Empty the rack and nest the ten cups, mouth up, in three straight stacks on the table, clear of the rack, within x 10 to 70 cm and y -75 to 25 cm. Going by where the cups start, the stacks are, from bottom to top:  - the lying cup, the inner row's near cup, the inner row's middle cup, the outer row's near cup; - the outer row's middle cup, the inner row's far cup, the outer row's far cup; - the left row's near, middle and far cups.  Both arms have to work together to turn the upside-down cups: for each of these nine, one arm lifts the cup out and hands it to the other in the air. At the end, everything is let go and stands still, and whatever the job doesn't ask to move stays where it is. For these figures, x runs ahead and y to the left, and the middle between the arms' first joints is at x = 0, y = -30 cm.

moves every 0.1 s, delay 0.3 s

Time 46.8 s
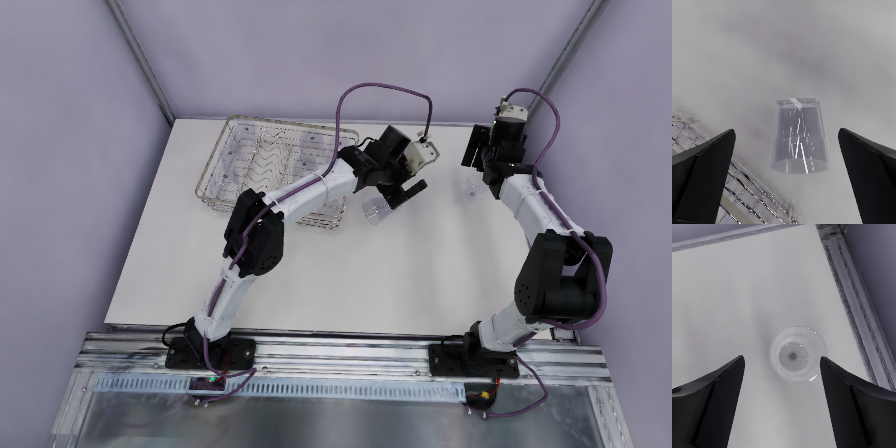C561 R597676404526550582596498471068 L537691388556569547547521414089

L500502500
hold
L501502500
hold
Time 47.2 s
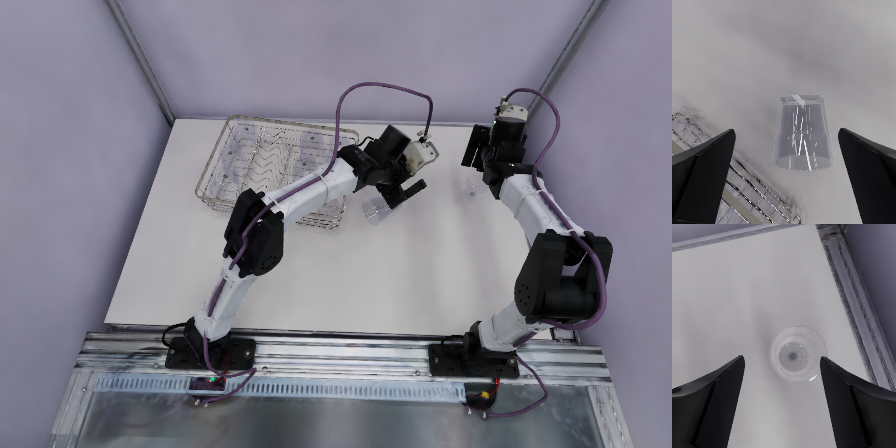C561 R597676404526550582596498471068 L536691389554569547547522414089

hold
hold
hold
hold
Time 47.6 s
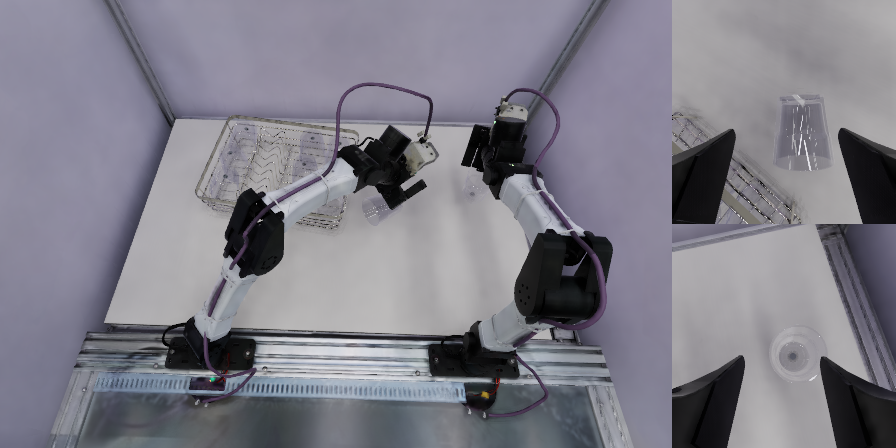C561 R597676404526550582596498471068 L536692389554570547547522414089

L501503500
L500506499498500500500
L499514499496499501500
L499522499494498501500
L498529499492497502500
L497530498490496501500
L496527498490496501500
L495524498491496500500
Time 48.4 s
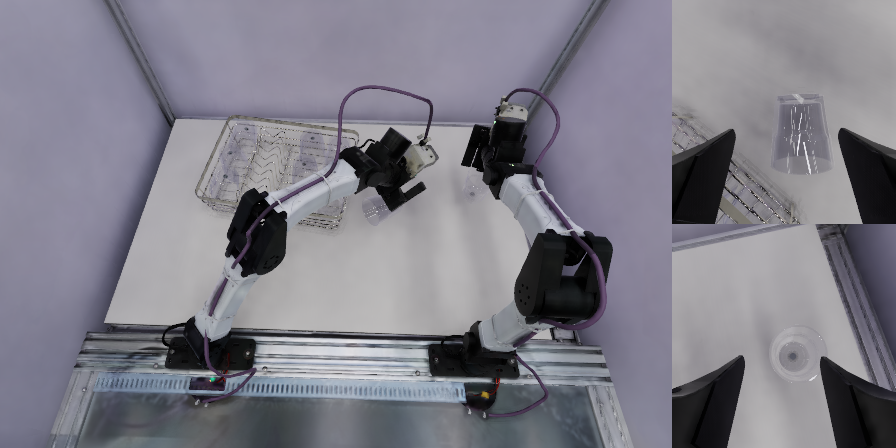C561 R597676404526550582596498471068 L536695388553572546546521414089

L497520498492497500500
L498520498493498500500
L499522497493499501500
L499525497494499502500
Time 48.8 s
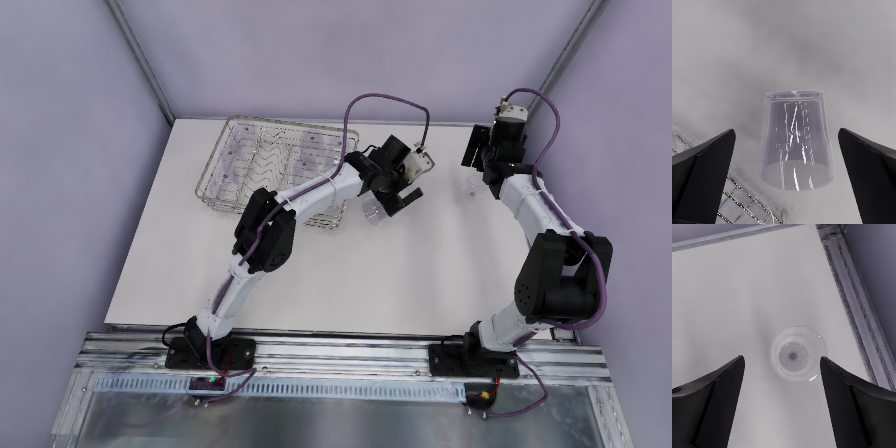C561 R597676404526550582596498471068 L536704389549576542549517414089

L499525498494499502500
L499524498495499502500
L500518498495499501500
L500513498496499500500
